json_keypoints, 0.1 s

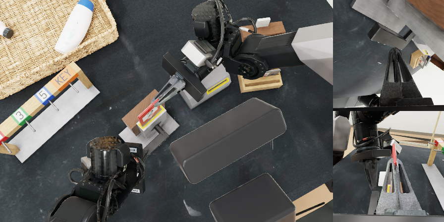R 335 18 219, -24 97 9, 97 24 -1, 4. L 272 92 104, 27 -50 -82, 78 -39 49, 0. Camera 199 76 817, 18 -10 -98, -49 -87 0
{"right": {"points": [363.9, -98.1, 208.0, 323.7, 15.1, 218.7, 346.8, 20.8, 218.4]}, "left": {"points": [239.7, 151.8, 202.4, 279.8, 87.7, 108.7, 264.3, 95.5, 98.8]}}

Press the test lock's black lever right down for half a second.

{"right": {"points": [364.8, -99.3, 198.6, 326.9, 14.6, 208.9, 346.3, 19.3, 208.6]}, "left": {"points": [241.1, 150.4, 201.0, 281.6, 85.6, 107.9, 266.2, 93.4, 97.9]}}
